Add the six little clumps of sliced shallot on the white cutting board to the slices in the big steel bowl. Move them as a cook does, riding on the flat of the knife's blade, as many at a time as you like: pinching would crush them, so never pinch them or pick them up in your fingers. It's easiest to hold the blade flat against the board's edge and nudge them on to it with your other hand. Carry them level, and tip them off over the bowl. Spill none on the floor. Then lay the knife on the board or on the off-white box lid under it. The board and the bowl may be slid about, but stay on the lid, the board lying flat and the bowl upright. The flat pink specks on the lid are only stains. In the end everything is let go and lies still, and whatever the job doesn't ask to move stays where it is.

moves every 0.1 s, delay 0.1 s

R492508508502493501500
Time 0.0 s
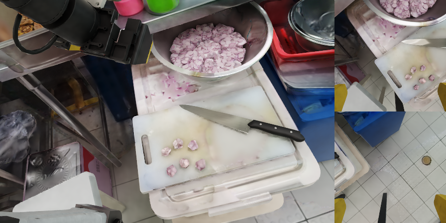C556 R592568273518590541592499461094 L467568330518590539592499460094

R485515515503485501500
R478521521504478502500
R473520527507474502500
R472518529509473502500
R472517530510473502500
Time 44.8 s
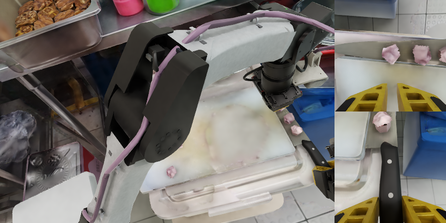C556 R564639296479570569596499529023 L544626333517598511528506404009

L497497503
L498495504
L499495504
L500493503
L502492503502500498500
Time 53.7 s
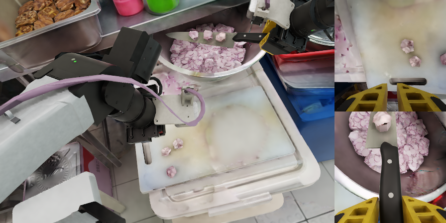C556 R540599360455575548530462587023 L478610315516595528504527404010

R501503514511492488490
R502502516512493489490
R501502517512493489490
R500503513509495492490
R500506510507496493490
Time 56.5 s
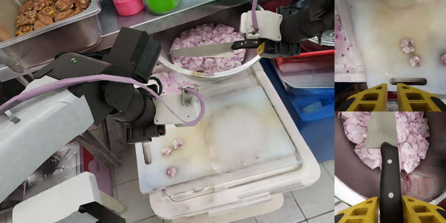C556 R541604361460577550518453586023 L478609315516595528504528404010

R509466453487517520490
R505471456489518520490
R503474459491519520490
R504474464493521520490
R506472467494522520490
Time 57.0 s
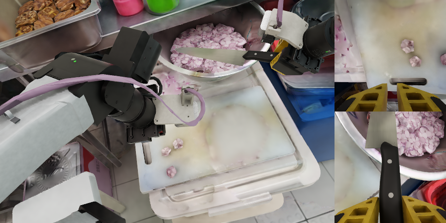C556 R544602343457578545545476586023 L478609315516595528504528404010

R508471468496522519490
R512472466498522517490
R517475463499522516490
R514476472501517512490
R517478474504516510490
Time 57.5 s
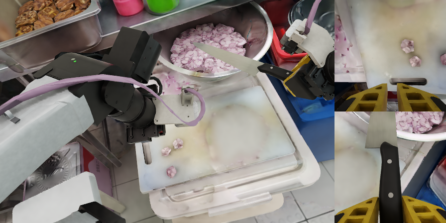C556 R549601327458576549570492571023 L478609315516595528504528404010

R519481474505516508490
R523485467504517507490
R526483467505518506490
R527483468506518505490
R528485468506518504490
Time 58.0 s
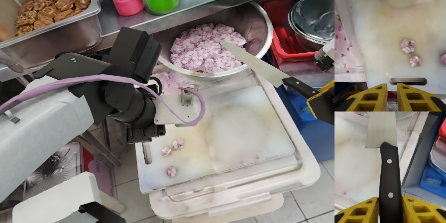C556 R556601314464573557583497556023 L478609315516595528504528404010

R529489468505518503490
R529493467505519503490
R527495470504517502490
R522506477504514502490
R519516484504511501490
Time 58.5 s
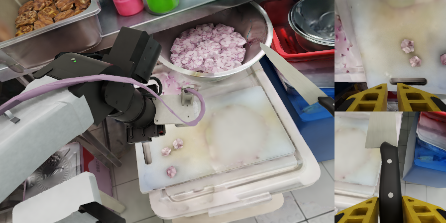C556 R565603300474572565593500537023 L478609315516595528504528404010

R514518490504508500490
R511522496504506500490
R509520503506504498490
R509522506507503498490
R509516506506502498490
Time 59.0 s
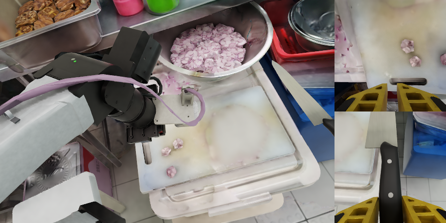C556 R567617296476572565595502532023 L478609315516595528504528404010

R509513507506502498490
R509508508507502498490
R508509507506502498490
R508509505505502499490
R507506505505502499490
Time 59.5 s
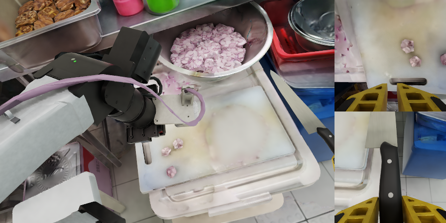C556 R568625296477572566595502531023 L478609315516595528504528404010

R507502505505502499490
R507501505504501499490
R506501504504501499490
R506503503503501499490
R505503502503501500490
